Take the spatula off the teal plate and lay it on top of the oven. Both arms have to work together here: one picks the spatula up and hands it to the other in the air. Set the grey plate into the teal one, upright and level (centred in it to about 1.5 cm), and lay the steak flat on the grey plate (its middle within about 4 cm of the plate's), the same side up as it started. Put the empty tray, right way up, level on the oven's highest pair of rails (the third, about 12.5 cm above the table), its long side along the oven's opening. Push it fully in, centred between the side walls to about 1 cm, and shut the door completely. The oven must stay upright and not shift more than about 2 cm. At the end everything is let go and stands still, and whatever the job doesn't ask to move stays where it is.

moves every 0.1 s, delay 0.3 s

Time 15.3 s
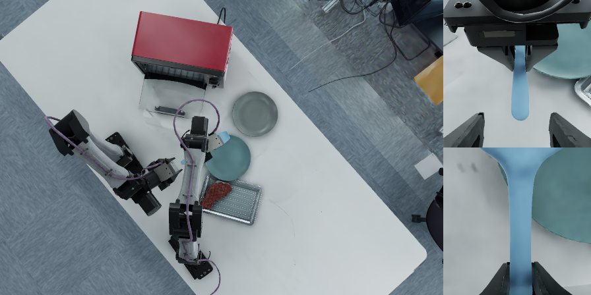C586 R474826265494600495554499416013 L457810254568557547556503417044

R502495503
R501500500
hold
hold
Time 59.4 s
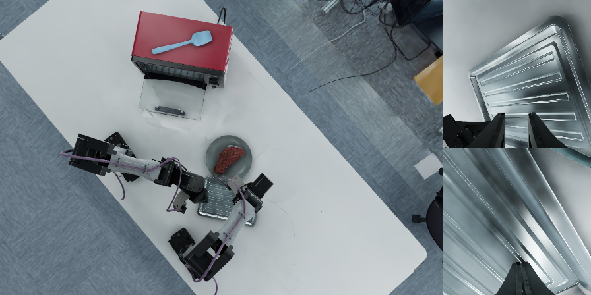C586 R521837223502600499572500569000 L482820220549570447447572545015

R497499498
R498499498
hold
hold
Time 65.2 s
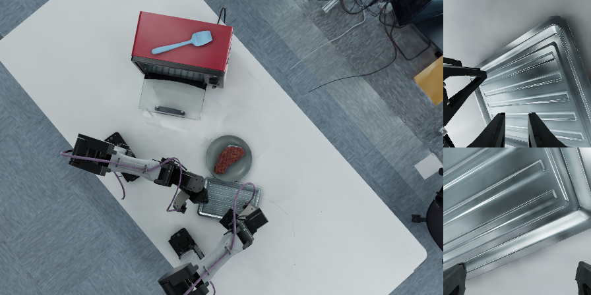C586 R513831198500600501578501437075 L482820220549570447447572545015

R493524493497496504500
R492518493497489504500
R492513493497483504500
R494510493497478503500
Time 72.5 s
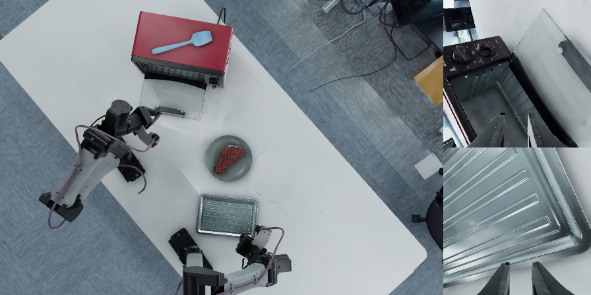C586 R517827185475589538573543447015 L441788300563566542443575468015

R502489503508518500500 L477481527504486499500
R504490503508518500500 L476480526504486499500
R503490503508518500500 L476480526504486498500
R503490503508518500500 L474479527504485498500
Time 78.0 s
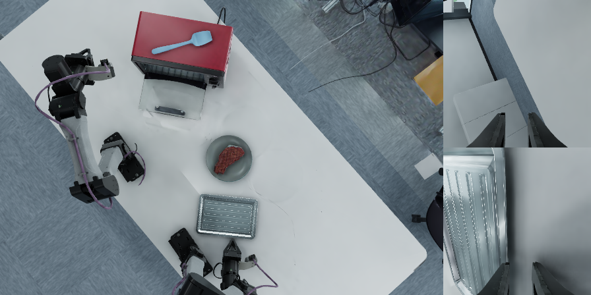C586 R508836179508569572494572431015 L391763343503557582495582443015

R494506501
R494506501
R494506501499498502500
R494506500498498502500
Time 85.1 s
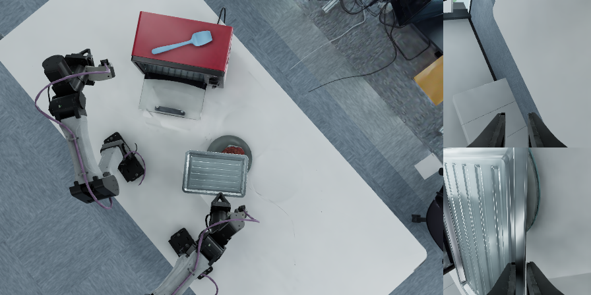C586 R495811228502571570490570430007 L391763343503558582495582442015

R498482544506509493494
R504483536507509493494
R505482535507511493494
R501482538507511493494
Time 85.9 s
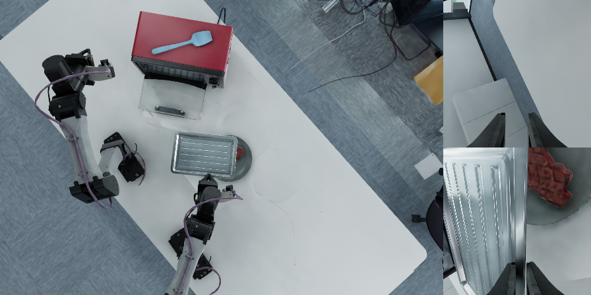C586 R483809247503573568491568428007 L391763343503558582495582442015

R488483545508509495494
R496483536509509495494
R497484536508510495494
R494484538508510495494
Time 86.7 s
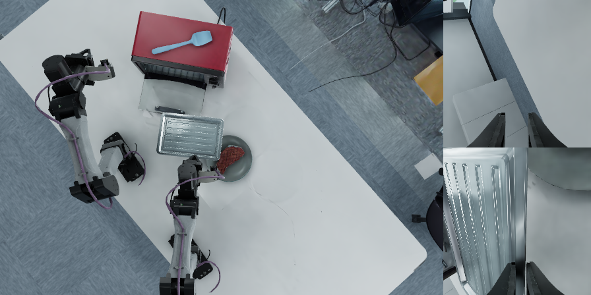C586 R471807263506573568491568427007 L391763343503558582495582442015

R485487543506510496494
R486488541505510496494
R488490538505510496494
R494492530504510496494
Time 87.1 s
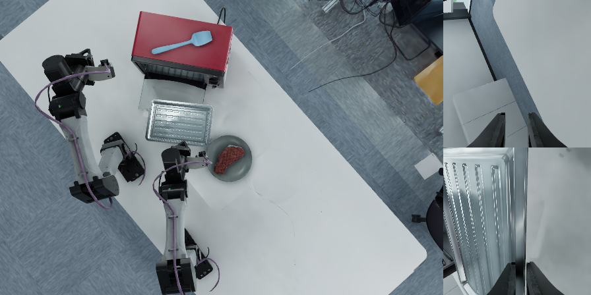C586 R460805276506573568491569428007 L391763343503558582495582442015

R497493525505509496494
R499493522505508496494
R499493521505507496494
R499493520506506496494
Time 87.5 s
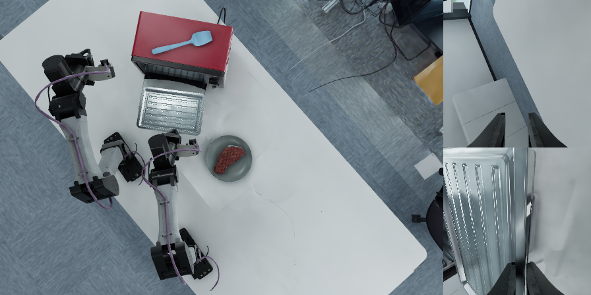C586 R454803285508573568489569428007 L391763343503558582495582442015

R500493518506506496494
R501494517506506496494
R502494518506506496494
R502494518506506496494
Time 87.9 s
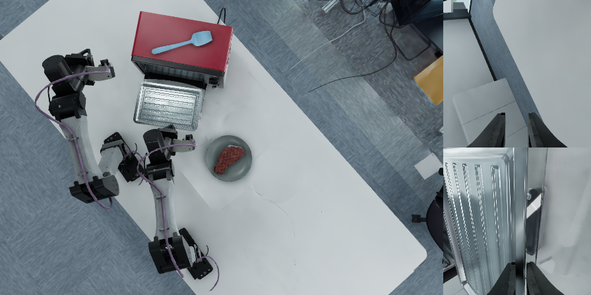C586 R451802289508572569489569429007 L391763343503558582495582442015

R502493517506506496494
R502494515505506496494
R504495513505506496494
R505496511505506497494
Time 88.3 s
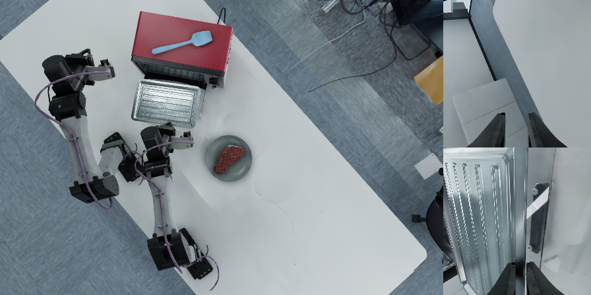C586 R450802291508572569489570429007 L391763343503558582495582442015

R507497510505506496494
R507496510505506496494
R507496510505506496494
R507496510505506496494
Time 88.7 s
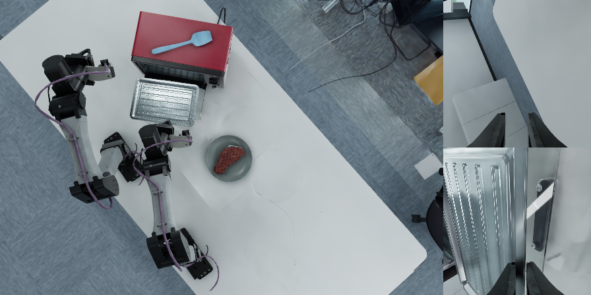C586 R449801292508572569490570429007 L391763343503558582495582442015

R506496510505505497494
R504495508505504498494
R503494506504503499494
R501495504503501499494
R500497502
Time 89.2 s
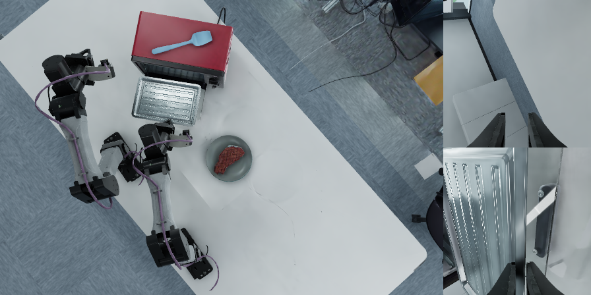C586 R450802293513570570489571431007 L391763343503558582495582442015

hold
hold
hold
hold
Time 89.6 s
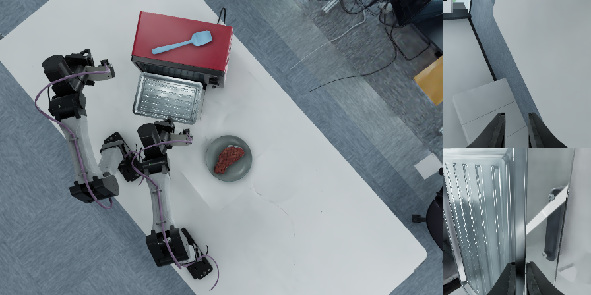C586 R451800295515568572488573433007 L391763343503558582495582442015

R499499505
R498497511500498500494
R498497516
R500501515
R502505514
R504507513497498499494
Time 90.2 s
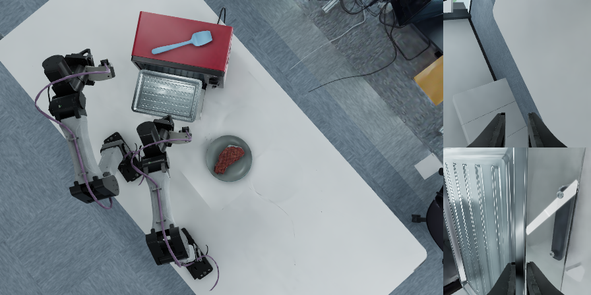C586 R450798298514566574488575435007 L391763343503558582495582442015

R505507513497498500494
R505506514497498500494
R503505514497498501494
R502505512497498501494
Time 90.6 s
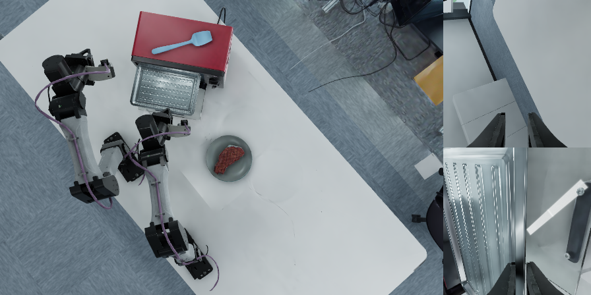C586 R450798303515566574489575435007 L391763343503558582495582442015

R502506508497498501494
R502506506497497501494
R502506506497498501494
R502505507497498501494
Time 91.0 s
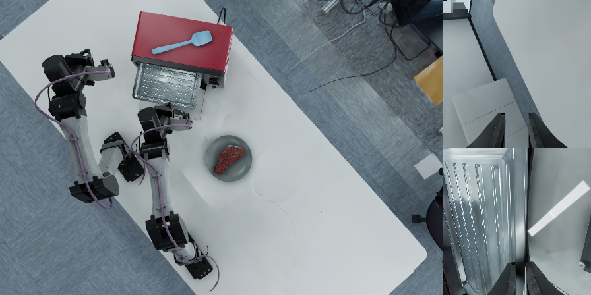C586 R451798309515565574489576436007 L391763343503558582495582442015

R502505507497498501494
R501506504497498501494
R501507501497498501494
R500507499497498500494
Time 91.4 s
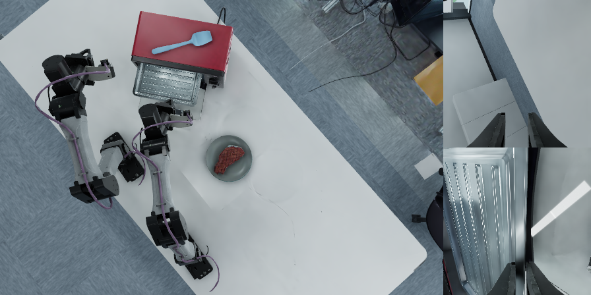C586 R452798311515565574489576436007 L391763343503558582495582442015

R500507498497498500494
R500507498497498500494
R501507498497498500494
R500507498497498501494
R500505499
R500503499
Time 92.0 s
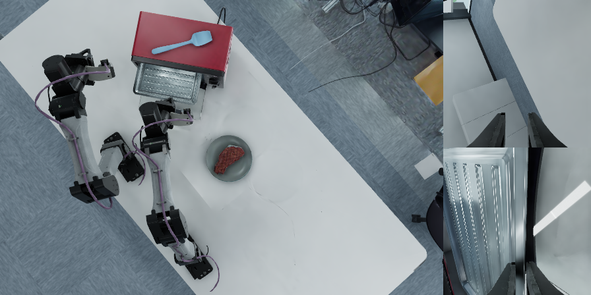C586 R452798312515566574489575435007 L391763343503558582495582442015

hold
hold
hold
hold
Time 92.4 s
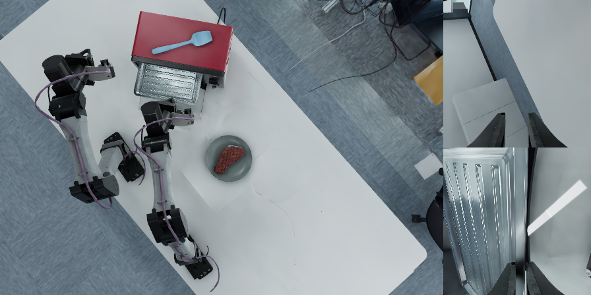C586 R452800312514568572489574433007 L391763343503558582495582442015

R500500508501499500494
R501501515
R502504525
R503507531
R504508532502499499494
R505507530
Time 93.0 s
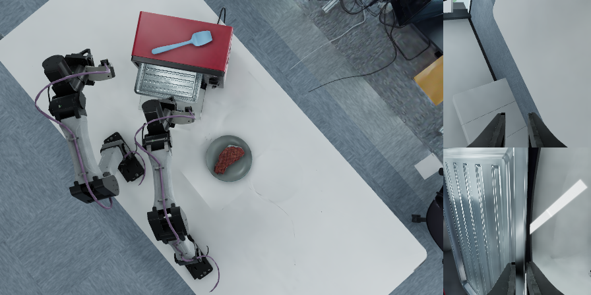C586 R453800316513567573489574434007 L391763343503558582495582442015

R505506527503500498494
R504503525504500498494
R505504523504500498494
R505503524504501499494
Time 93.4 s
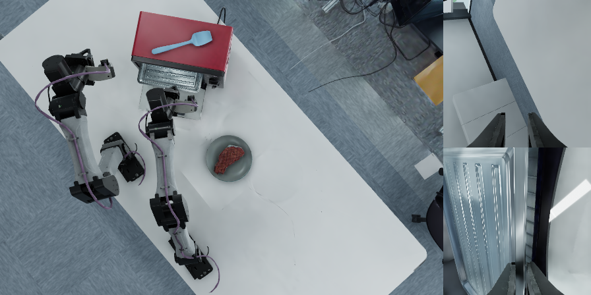C586 R454803325513566574489575435007 L391763343503558582495582442015

R504503523504500499494
R504504521504500499494
R504504516
R503503514
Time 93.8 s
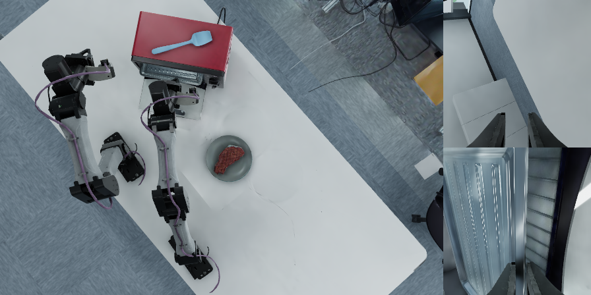C586 R456804334514563576490577437007 L391763343503558582495582442015

R502502512
R502503511
R502504510
R502506509501501499494
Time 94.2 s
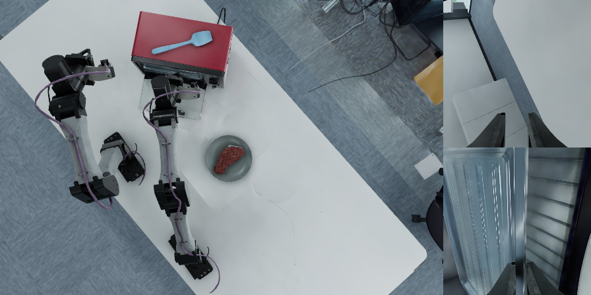C586 R457806338514562577491579439007 L391763343503558582495582442015

R502506509
R502506510501501499494
R503504509
R502504506501501499494
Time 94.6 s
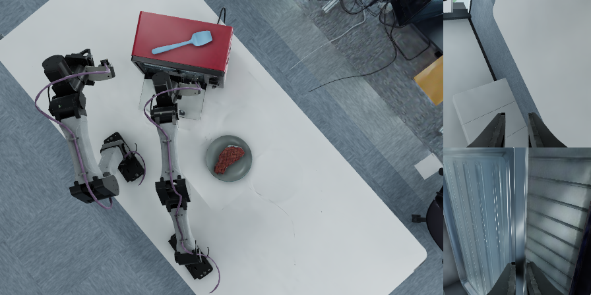C586 R457806341514561578491579440007 L391763343503558582495582442015

R502504506502500500514
R501504508504500500510
R501502510507500500519
R501501509508501499510
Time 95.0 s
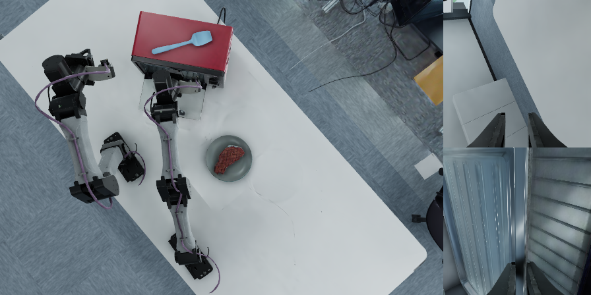C586 R457806343514561578491579440008 L391763343503558582495582442015

R502500507510501498514
R502489506512501498509
R503481502514502498505
R503478500514502498500
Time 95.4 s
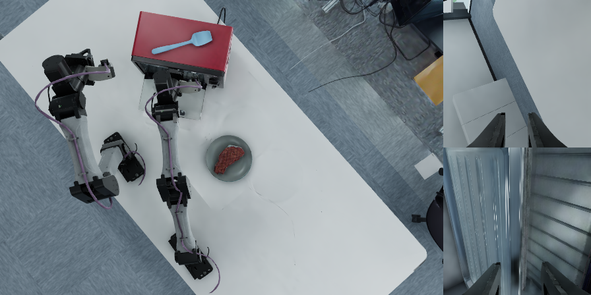C586 R457810345513558580491582443031 L391763343503558582495582442015

R504479497512503498500
R505480495510503497500
R505477491507503497500
R504474487505503498500
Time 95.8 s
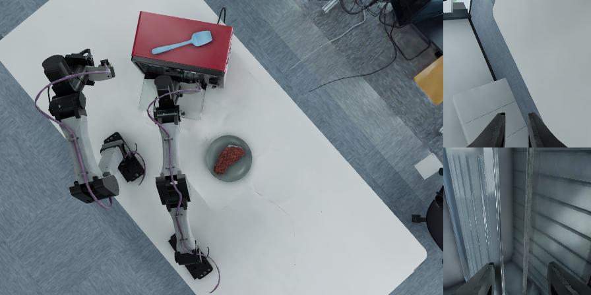C586 R457811345513551585492586449036 L391763343503558582495582442015

R502470483504503498500
R500467481504503499500
R499465482505503499500
R499467488506503499500
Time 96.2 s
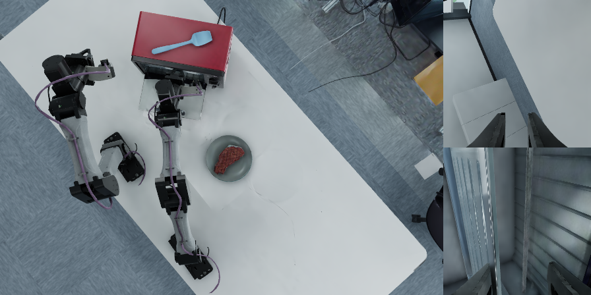C586 R458811342514549586493587451036 L391763343503558582495582442015

R499470490506503499500
R501474490505503499500
R501477488504503499500
R501475488505503500500
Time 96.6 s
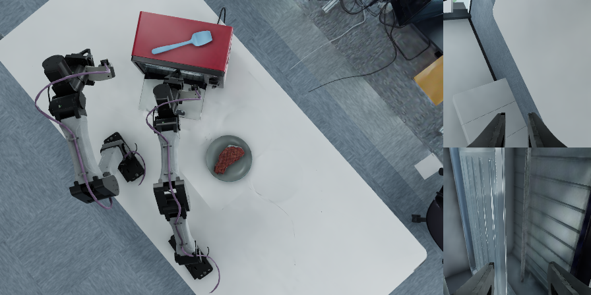C586 R457807338514549586494587452036 L391763343503558582495582442015

R500473488505503500500
R499471489506503500500
R500472492506503500500
R501474494506503500500
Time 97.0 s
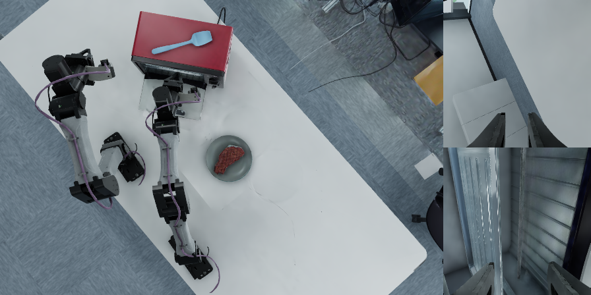C586 R456807335514550585494586450036 L391763343503558582495582442015

R502477496505503500500
R502479496505504500500
R502479496505504500500
R502479496505503500500
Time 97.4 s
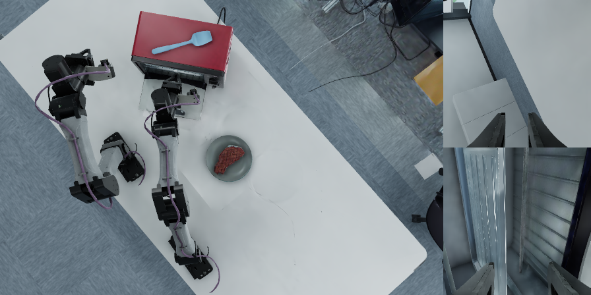C586 R456806334514549586494587451036 L391763343503558582495582442015

R501480497505503500500
R501484499504502500500
R501493500
R501502500
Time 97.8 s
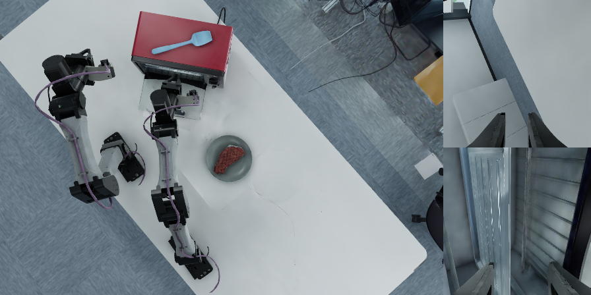C586 R456803333515548586494588452036 L391763343503558582495582442015

R501507499
R500507499
R500506499
R500504500
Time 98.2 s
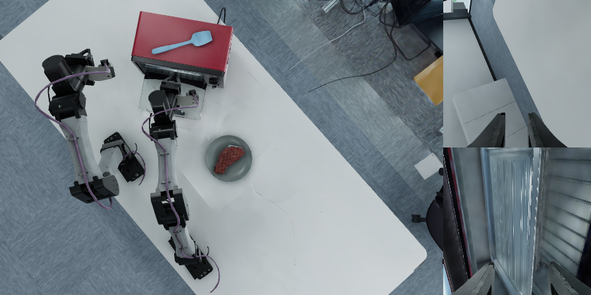C586 R456799333517544588493590456036 L391763343503558582495582442015

R500504500
R500504500
R500504500
R500504500
R500504500
R499507503499500500488
R498510505500500500488
R496514507500500500481
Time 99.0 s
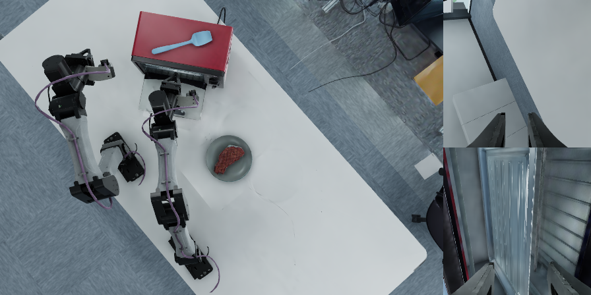C586 R456799333517545588493589456036 L391763343503558582495582442015

R495518509500500500487
R494523510499500500481
R493522511499500500488
R494513510
